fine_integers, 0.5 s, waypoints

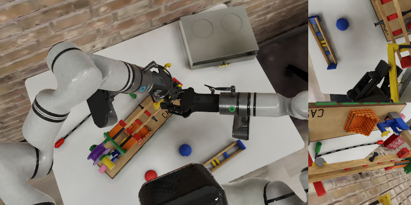R 300 -88 246, 48 81 -33, -68 58 44, 26. L 310 -114 304, -5 -58 -81, 100 -1 -6, 6. Camera 116 27 990, 25 -11 -96, -39 -92 0
30044,-8804,24558,-5480,19674,10034,2625,30971,-11392,30384,18790,19019,-6619,590

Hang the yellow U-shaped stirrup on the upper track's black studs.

30716,-7699,24178,-5487,19671,10015,0,30976,-11383,30379,18790,19012,-6592,0
